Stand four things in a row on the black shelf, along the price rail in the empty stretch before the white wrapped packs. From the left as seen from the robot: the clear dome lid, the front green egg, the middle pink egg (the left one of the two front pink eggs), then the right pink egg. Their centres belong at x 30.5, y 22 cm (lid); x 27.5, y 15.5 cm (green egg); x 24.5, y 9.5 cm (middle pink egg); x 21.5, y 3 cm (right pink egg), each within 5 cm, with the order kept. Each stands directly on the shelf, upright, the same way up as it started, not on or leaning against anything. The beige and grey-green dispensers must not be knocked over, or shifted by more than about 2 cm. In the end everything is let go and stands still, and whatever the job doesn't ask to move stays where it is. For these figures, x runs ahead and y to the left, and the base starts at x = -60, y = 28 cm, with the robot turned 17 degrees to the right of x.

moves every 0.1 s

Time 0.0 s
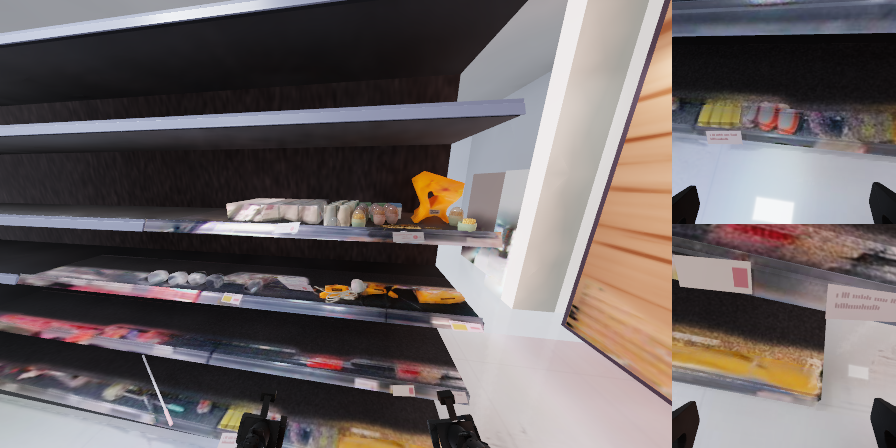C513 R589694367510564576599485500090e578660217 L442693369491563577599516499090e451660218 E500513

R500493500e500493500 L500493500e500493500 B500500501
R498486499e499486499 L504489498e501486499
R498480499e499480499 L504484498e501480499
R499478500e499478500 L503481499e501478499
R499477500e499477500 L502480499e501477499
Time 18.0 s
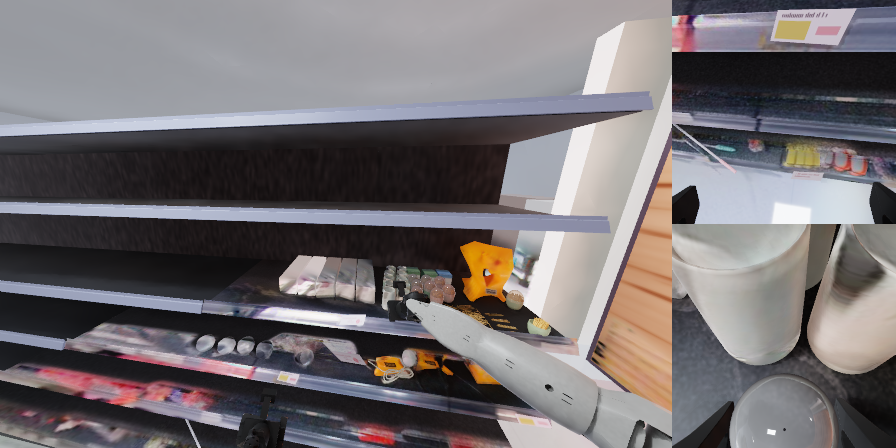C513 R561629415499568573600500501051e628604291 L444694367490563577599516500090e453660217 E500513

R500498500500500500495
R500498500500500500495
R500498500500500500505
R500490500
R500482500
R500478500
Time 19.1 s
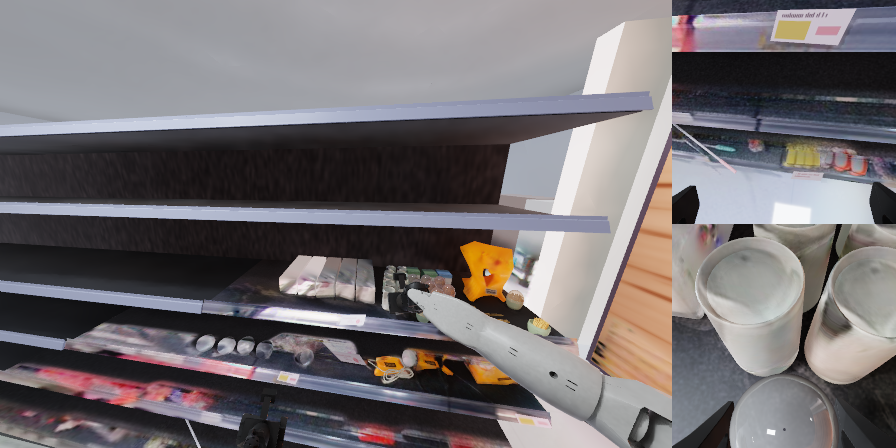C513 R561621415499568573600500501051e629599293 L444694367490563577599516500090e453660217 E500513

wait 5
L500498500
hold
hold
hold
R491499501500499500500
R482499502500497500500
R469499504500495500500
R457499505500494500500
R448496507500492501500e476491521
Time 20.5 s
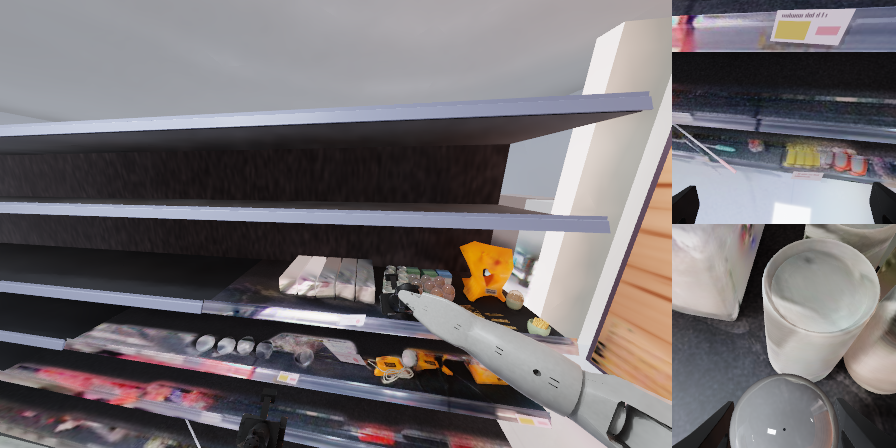C513 R550622416496568573600499506051e624600296 L444694367490563577599516500090e453660217 E500513

R443496508500491501500e473488522
R449492509501492501500
R452491509501493501500
R461497507500494500500
R469502505500495500500
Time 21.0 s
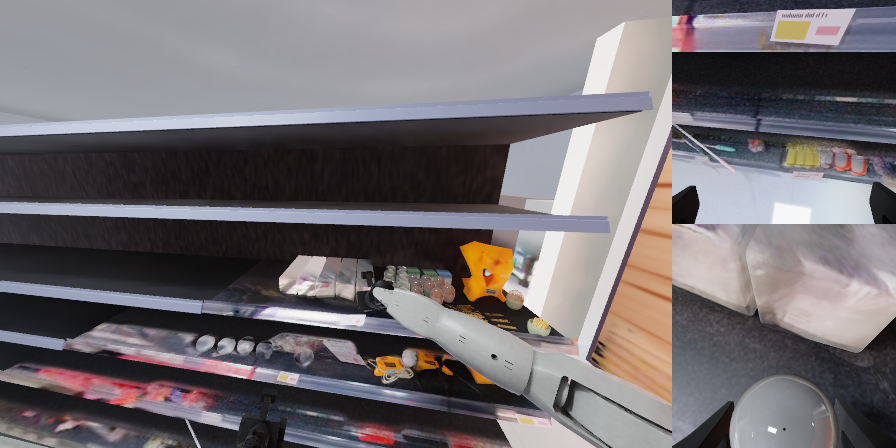C513 R529622420487567573598500518051e613597304 L444694367490563577599516500090e453660217 E500513

R480507502500497500500
R488511501e494493505
R493512501e498493504
R498510502
R500500504
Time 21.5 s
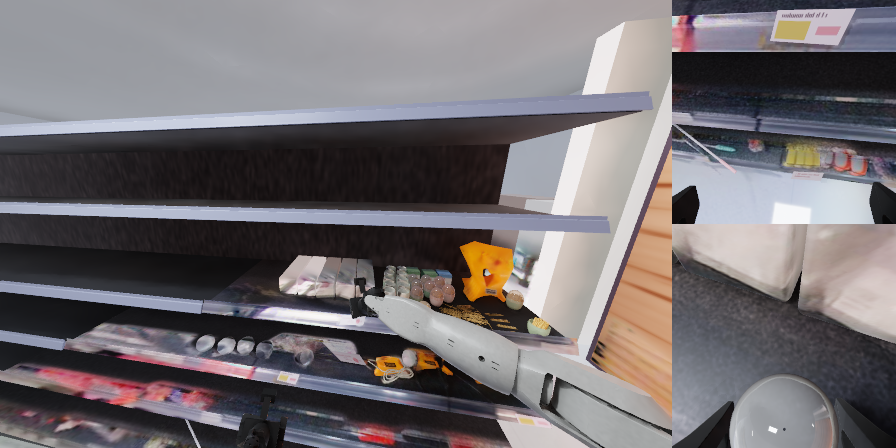C513 R524628420486568572598500520051e610597306 L444694367490563577599516500090e453660217 E500513

R499499502
R498498500499499500515
R498498500499499500515
R499497501500500500509
R499497500
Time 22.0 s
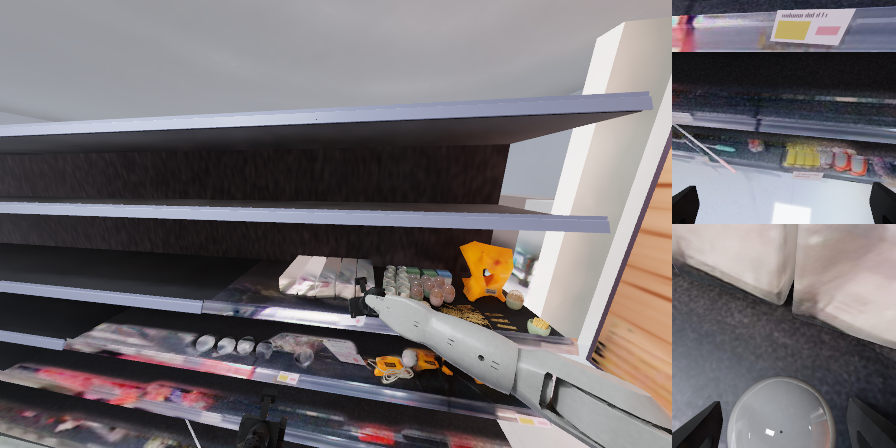C513 R524628421486568572598500520065e610597306 L444694367490563577599516500090e453660217 E500513

R499498500
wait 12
R501492493
R503486486
R504477475
R510471471
R519469469
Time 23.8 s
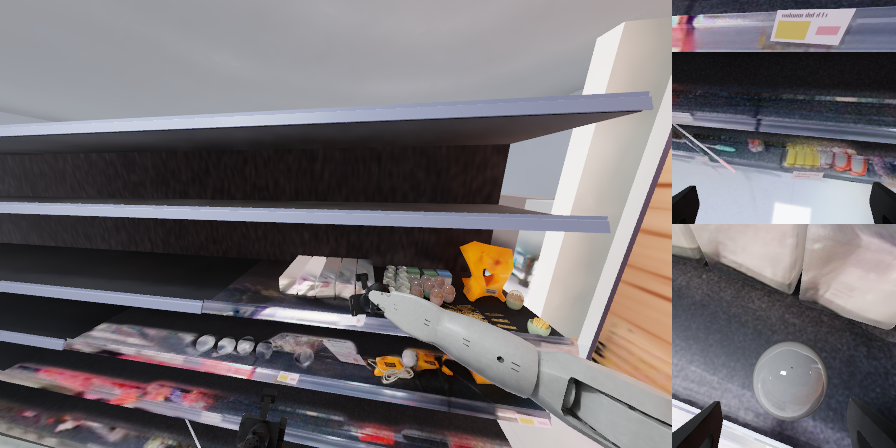C513 R525618411485568572598500520065e616595303 L444694367490563577599516500090e453660217 E500513

R523471468e536481487
R539483475500503500500e541480483
R554487485501506500500
R564491492501508500506
R564498491500507500506
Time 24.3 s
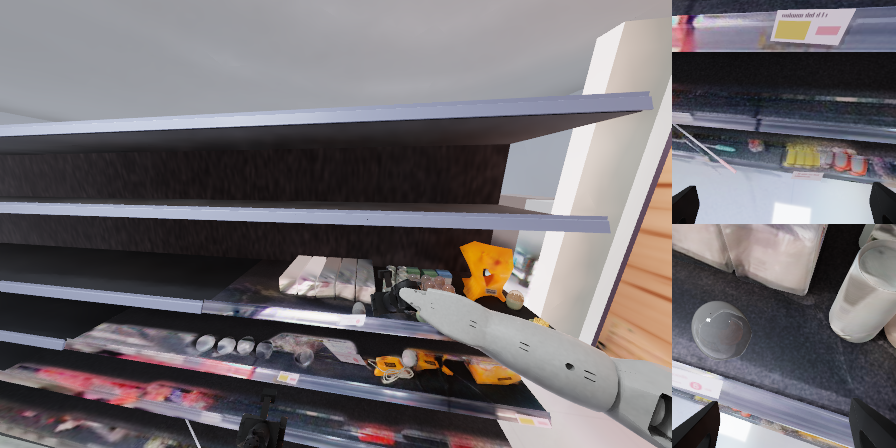C513 R545610401489567573599500515069e634589294 L444694367490563577599516500090e453660217 E500513

R561500489499507500506e539484471
R558500488499506500500e537482471
R559494490500506499500
R560493491501506500500
R552494492501506500500
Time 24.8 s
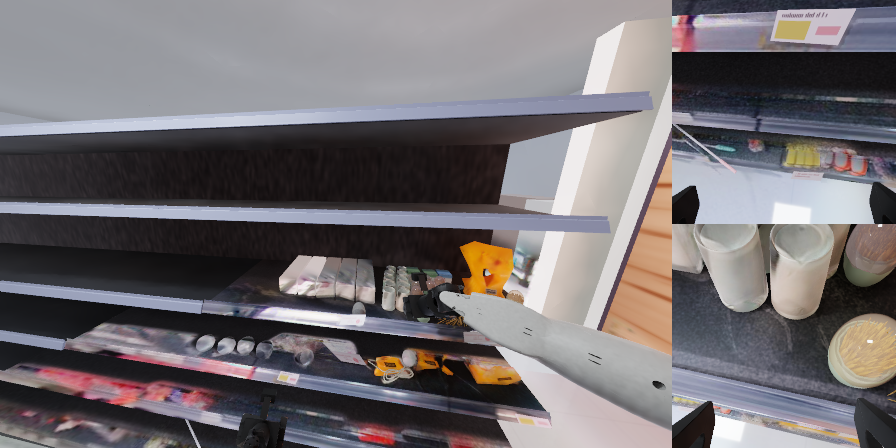C513 R572610396496568573600499505073e650583281 L444694367490563577599516500090e453660217 E500513

R546497492500505500500
R533500493500504500505
R522501494500502501505
R510499497
R504499498e503493498
